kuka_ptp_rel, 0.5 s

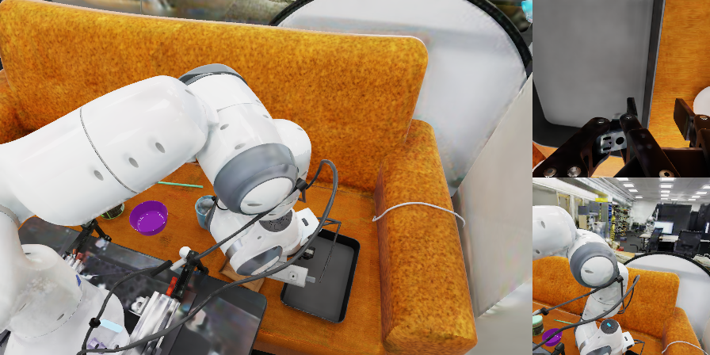R joints -46 75 5 -116 -8 205 -40, 400 -297 89, 27 -9 -96, 1 100 -9, 40. Camera -74 -383 1065, 57 20 -79, 33 -94 0

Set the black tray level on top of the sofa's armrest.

PTP_REL {A1 0.08, A2 5.11, A3 -0.08, A4 5.37, A5 -0.31, A6 -0.29, A7 -0.05}
GRIP(40.4)
